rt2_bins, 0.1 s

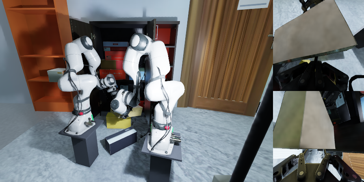R 268 12 330, 79 -3 -61, 55 -39 74, 57. L 369 165 323, -26 -37 -89, -70 71 -9, 0. Camera -730 -333 921, 91 26 -33, 27 -96 1

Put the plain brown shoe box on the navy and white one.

0 124 128 124 129 127 128 95 125 128 124 129 128 128 255
